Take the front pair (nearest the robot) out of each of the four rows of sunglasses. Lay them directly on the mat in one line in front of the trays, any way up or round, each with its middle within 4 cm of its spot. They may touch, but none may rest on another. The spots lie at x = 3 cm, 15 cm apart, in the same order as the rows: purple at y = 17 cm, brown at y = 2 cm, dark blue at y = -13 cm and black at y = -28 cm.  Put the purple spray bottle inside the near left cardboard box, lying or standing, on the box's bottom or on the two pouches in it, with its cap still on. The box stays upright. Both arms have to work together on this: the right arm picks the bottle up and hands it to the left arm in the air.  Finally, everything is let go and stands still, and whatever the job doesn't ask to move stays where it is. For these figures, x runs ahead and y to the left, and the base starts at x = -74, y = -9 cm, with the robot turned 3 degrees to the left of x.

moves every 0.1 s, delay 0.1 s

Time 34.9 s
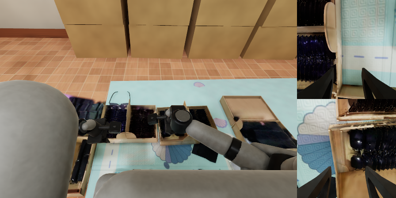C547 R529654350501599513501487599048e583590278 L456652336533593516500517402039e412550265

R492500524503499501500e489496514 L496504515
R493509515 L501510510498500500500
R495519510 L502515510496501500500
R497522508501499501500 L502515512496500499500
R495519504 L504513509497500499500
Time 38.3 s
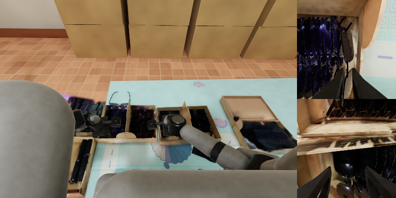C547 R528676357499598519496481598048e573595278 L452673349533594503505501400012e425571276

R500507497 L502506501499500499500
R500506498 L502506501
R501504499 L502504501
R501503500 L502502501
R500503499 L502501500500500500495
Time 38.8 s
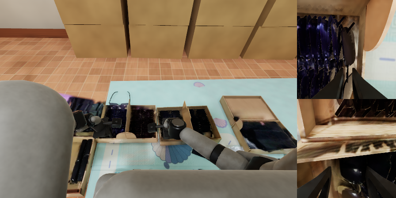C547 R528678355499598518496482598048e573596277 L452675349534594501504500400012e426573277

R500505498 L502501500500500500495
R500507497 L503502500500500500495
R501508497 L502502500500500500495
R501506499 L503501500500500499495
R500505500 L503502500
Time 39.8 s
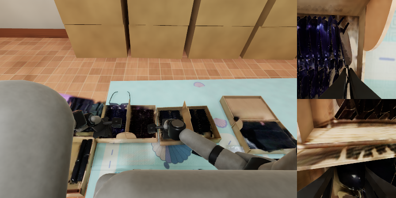C547 R528680355499598519496481598041e572597277 L452674349534594501504499400004e426573277

R502504497499501499495 L502502500
R502504497499501499495 L502502500
R501496496499500500495 L502494499
R501488496499500500505 L502486499
R500478498 L500477499
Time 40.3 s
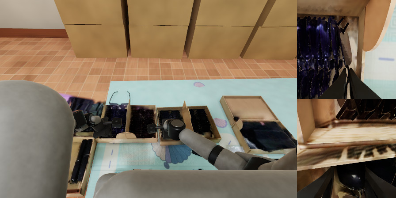C547 R527680354499598518496482598041e572596277 L453674349534594501504499400004e426572276

R501474501 L496473500
R501470502503500500500 L495472501505500501500
R501467504505501500500 L496473500508500501500
R501459503508501500500 L496471499512501500500
R502453503509502499500 L494467499515501501500
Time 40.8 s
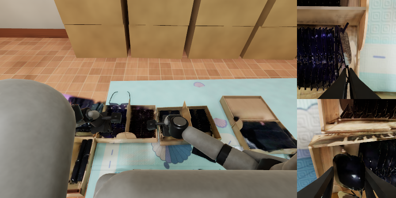C547 R527667352498598520498480598041e578594276 L454660349534594509503508400004e419563272

R502452504509502499500 L494466499515501501500
R502454505509501500500e514493499 L496470497514501501500
R502464503508501500500e511496498 L495477498510501500500
R501474501506501500500 L496483497507501500500
R500488499 L498491498504500500500
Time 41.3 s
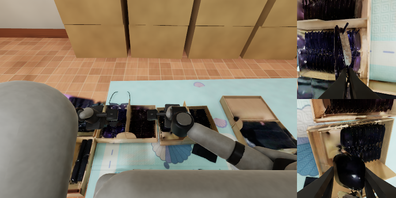C547 R527646353499594533500467594041e585591275 L452645350533589531500533406004e412551266

R501493501 L501497497
R501495502 L500501497
R500495502 L500500498
R500495502
R500495502
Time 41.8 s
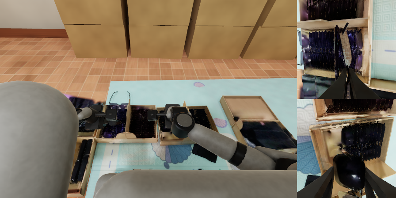C547 R527645353499594534500466594041e586590275 L453644350534589532500534406004e412549265

R500497502
hold
hold
hold
R500502490498500500500 L501502490498500500500
R500503481496500500500 L502503481496500500500
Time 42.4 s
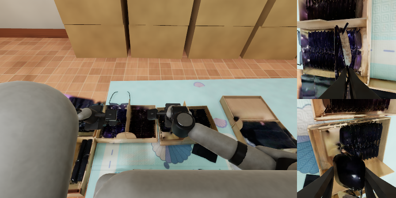C547 R527644353499594534500466594041e587590275 L453644349534589532500534406004e411548265

R500506471494500500500 L502506471493500500500
R501508466493500500500 L502507467493499501500
R501508469493500500500 L501508469493499501500
R501512470492500500500 L502510471492500500500
R501516468490500500500 L501513472490500500500
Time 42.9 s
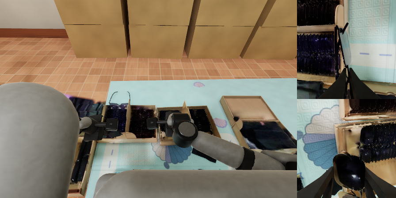C547 R527646339499597524500476597041e590588273 L455646335534591522500524403004e410544262

R500518467489500500500 L503514470489500500500
R500521468488500500500e502499500 L503517471488500501500
R500524470487501500500e500499501 L502518473487500501500
R501525472488500499500 L503519476487500500500
R502525476488501499500 L507520476487500499500
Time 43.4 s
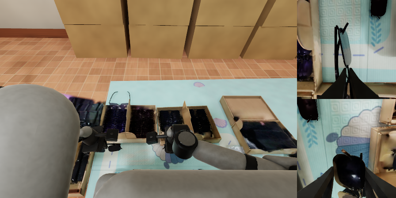C547 R527655323499600505500495600041e591588271 L456653321534594504500505400004e410545261

R499527472487500500500 L504522475487500500500
R499528470486500500500 L505521476487500500500
R497528474488500501500e495505499 L505524478489500500500
R497529479490500501500e494506499 L505527480490500499500
R498523486494500501500 L504522484492500500500
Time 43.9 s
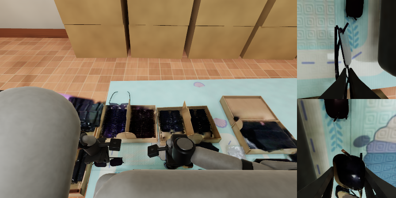C547 R529668310501599483501517599041e590590269 L458662310534593485500484401004e411551262

R496519491 L502520490497501500500
R496522492 L501521494
R497522493 L500522495
R496519496e493506499 L502518499
R496510501e495503502 L502509505
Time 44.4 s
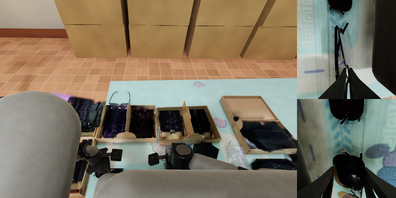C547 R528678305500598480501520598041e588593266 L459673303534592479500477403004e413559262

R497504501 L501503506
R497501502501499500514 L499501505501500501514
R497501502500499500512 L499501505501500501511
R497501502500500501507 L500502504501500500507
R498502501 L499502502
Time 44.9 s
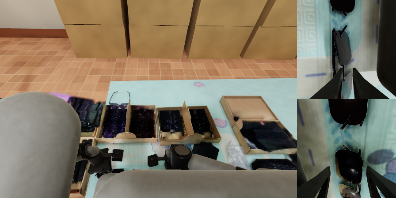C547 R528679305500598479501521598051e587594266 L459674304534592480500478402014e414560262

R499502500 L499501501
R499501501
R499495502 L500495500
R499489503 L500489501
R499477505 L499477504
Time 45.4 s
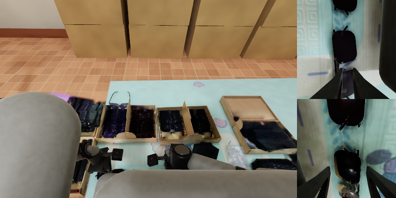C547 R527678305500598480500520598051e587593267 L459673305534592480500479402014e414560262

R500468506 L498469506
R503480504 L497479502
R504494502 L497494498
R504501498 L499502493
R503502496 L500502493
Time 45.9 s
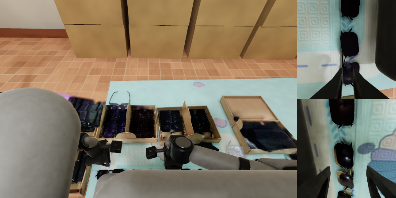C547 R526668309498598481500519598051e589590271 L459664309534592483500482402014e412553262

R503502496 L500501494
R503502496 L500501494
R503502497 L499502496
R501501499 L500501497
L500501498
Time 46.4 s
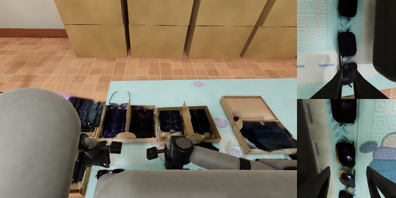C547 R527669308499598480500520598051e589590271 L459664308534592481500480402014e412553262

hold
hold
hold
R506498500500503500500 L504499502498499498500
R513495501501507499500 L507497504497497497500
R525491502501512499500 L512493509497495495500
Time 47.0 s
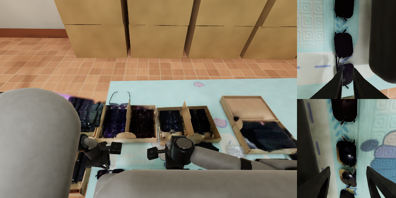C547 R529668307499598480504520598051e591589270 L460663306536590478501476403014e412553262

R533488504502516498500 L514491513496494493500
R524493503501510498500 L508494511498496495500
R522494500500510499500 L510493512498496495507
R527490501501514499500 L515490512495494493507
R526491504502512499500 L513491513497495494500
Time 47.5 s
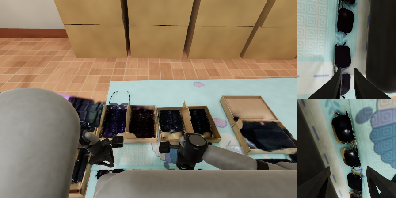C547 R542662309497598482527518595051e598586265 L466659309548584474508467406020e412555263

R527492503501511498500 L512491513497494494500
R528490500500514499500e515492491 L515490513495493493500
R524491502501512499500 L512492512497495494500
R527491503502512498506 L514492512497495494506
R529490499501515499506 L515490513495493492506
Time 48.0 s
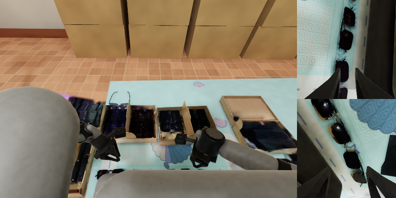C547 R554658310496599485545515588052e604583261 L471655312558577473512459410022e413557265

R525493500501511498500 L512492512496494494500
R524494497500511498500 L513492512496494494505
R527492494500515499500 L516490512494493492500
R525493498501511499500 L512491512497495494500
R522493491500511499500 L514488509496495494500
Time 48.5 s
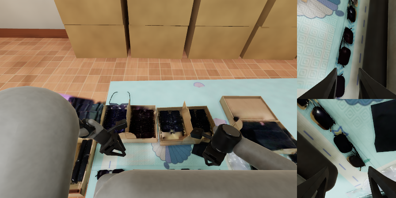C547 R569654311496599489567511574056e607583252 L477652317570566474517448416030e416560267

R526490491500515500500 L516486511494493492500
R522490496501512498500 L514488510496494494500
R517492491500510500500 L514486508496495494506
R523494489500513500500 L515486511495493493506
R526495491500512499500 L514489510496494493500
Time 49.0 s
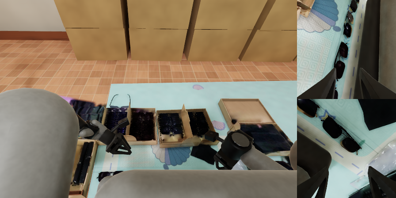C546 R580659310496599490579509561056e605590245 L482655322579556476520440423034e418569269

R521496488500511500500 L512491509497495494500
R527495487500513500500 L513489509496494493500
R530495487501513499500 L514488511496494493500
R527497484500512500500 L514488510495494493507
R529499481500512500500 L515488510495494493507
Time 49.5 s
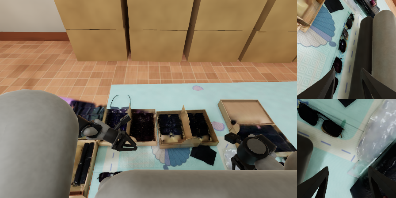C546 R597659300497600493591506540056e602593228 L490653322587545478518431430037e421573268

R528500482501512500500 L513489510495494494500
R527502481501512500500 L513490510495494494500
R527503479500512500500e494502482 L513490511496494494500
R530503478500513499500e496500484 L513490511496494493500
R519501487500507499500 L508494508498496496500
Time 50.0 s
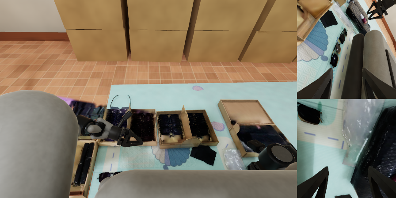C546 R611659290496600496598505519056e597594219 L496649326593533483516423439042e423576269

R519501487501508499500 L508494508497495496507
R524502484501510500500 L510491509496494495507
R534502479500513499500e494502489 L513490511496494494500
R518502487500508500500e501499494 L509494508498496497500
R519500488501508499500 L508494508498495497500
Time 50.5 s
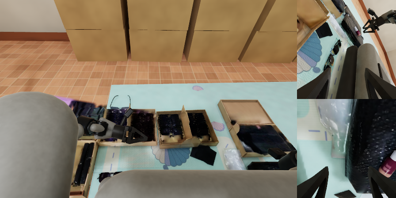C546 R624660283498600497600502502056e594595214 L501645328597524489514417445048e425579269

R525500485501510499500 L510492509496494495500
R535500479501513498500 L513490511495494494500
R518502487501508500500 L510492508498496496500
R516501490501507500500e501501498 L506495508498496497506
R518500490501507500500e503500499 L506495507498496497506
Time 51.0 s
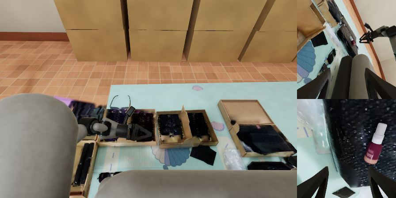C546 R635660275499600499599501486056e591596212 L505642331599516495511413452049e427582269

R524499487500508498500 L507494508498496497500
R518499491501506499500 L506495507498497497500
R514499494501504499500 L505495506499498498500
R512498496501504499500 L504496505499498499500
R510498498501503499500 L503496505499498499500
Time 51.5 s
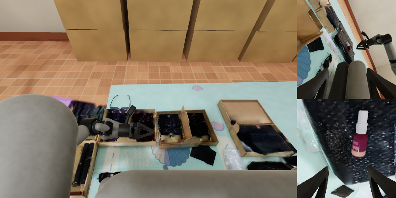C546 R642661269500600498597500476056e591596212 L508641333599511499509411456054e428583268

R509498498501503499500 L503496505
R508499498501503500500 L503496505500498499500
R508499498501503500500 L504496505500498499500
R509498498502503499500 L503497505500498499500
R507498499e503499498 L503496505
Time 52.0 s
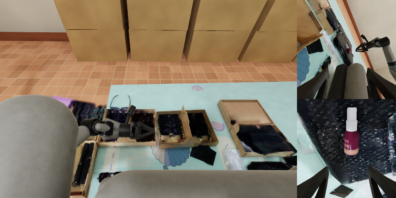C546 R646661268501600498596499471056e591597213 L508640333600509501508410458054e428584268

R504499500e505498498 L502497504
R502498500 L501498504
R503497499 L500498504
R503498499 L501497503
R503497500 L501497503
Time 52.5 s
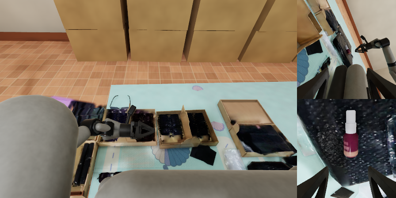C546 R646661268500600501595500470056e591596213 L509640334600509501508410458054e429584268

R503497500 L501498502
R502498500 L501498501
hold
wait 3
R500510499
R500520499500499501500
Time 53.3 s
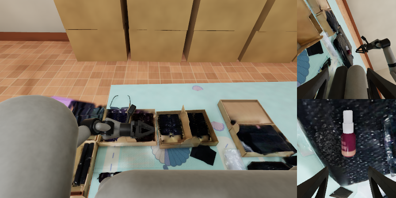C546 R648661268502600500595498470056e590597214 L509640334600509502509410458054e429584268

R497530499500498502494
R497532500500498501494
R497527502
R496522503e485511513
R498518504e487510513
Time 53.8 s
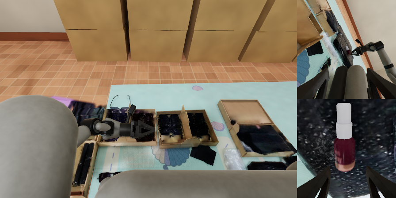C546 R649674265502600498596498472051e586601218 L509640334600509502509410458054e429584268

R496519504
R496512503501500501494
R496503504501500501494
R498499504501499500488
R498499504501499500488
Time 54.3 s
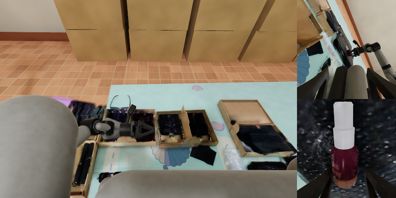C546 R648680265501600499596498471040e583604221 L509640334600509502509410458054e429584268

R498499503501499500488
R498500503501499501488
R499499503501500501488
R499499502500500500494
R499499502500500500494
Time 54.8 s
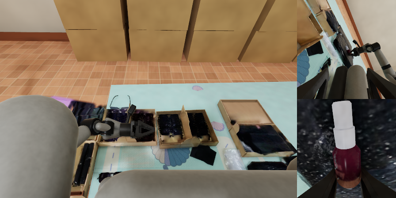C546 R648680266501600499596499472030e582604221 L509640334600509502509410458054e429584268

R499491500500500500494
R499483501500500500504
R499474502501500500500
R501468498501500499500
R500464501503500498500
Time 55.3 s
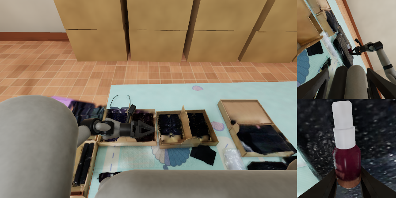C546 R646674269499600502596501472030e583603219 L509640334600509502509410458054e429584268

R496463503504500497500
R496470502504500498500
R497477501503500498500e497497492
R499488499
R500494499
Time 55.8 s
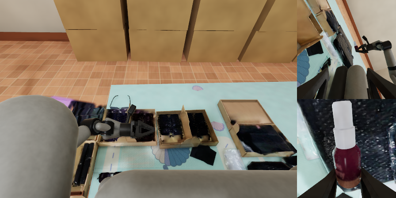C546 R645660271503600509596500473030e583600213 L509640334600509502509410458054e429584268

R500499497
R501499497
R501499497
R501499497
R501499498
R501499498
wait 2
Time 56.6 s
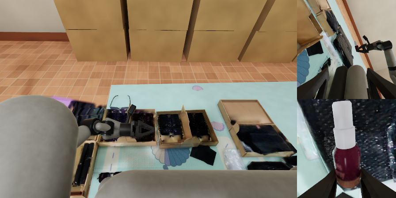C546 R645659271503600509596499473030e583600212 L509640334600509502509410458054e429584268

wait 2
R492497507501499503500
R485495514501498506500
R478493523502496508500
R475491529503494508500
R477491526504494508500
R477490527504494508500
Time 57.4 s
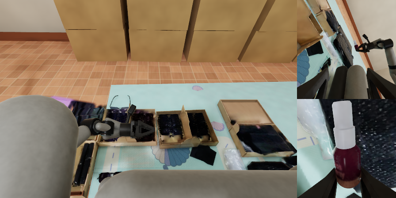C546 R636658277492599511596511475030e587599213 L509640334600509502509410458054e429584268

R475491528504495509500e518490508
R472491531504494510500e520490510
R476489530503494508500
R474489530504495508500
R471489530504494510500
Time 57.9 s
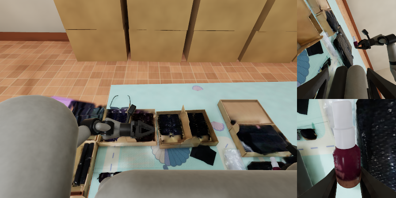C546 R622654291473595517594529484030e594596218 L509640334600509502509410458054e429584268

R472489529504494510500
R473489529504495510500
R473490528504495509500
R472491527503495510500e511494517
R471491526503495510500e510494517
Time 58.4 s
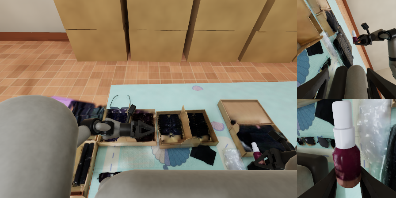C546 R609651303457588520589545494030e596597225 L509640334600509502509410458054e429584268

R474491524503495509500
R472492523504495509500
R470493521504495510500
R467492521504495511500
R465492520504495512500
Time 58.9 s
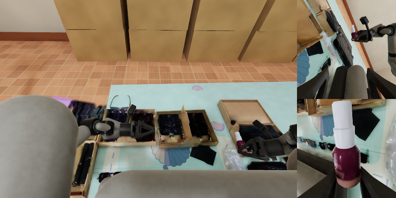C546 R595648314442579520581559503030e598597232 L509640334600509502509410458054e429584268

R465492519505495512500
R466493518505495511500e498501511
R465494515505495511500e498501510
R466495514505494511500
R468495513504495511500
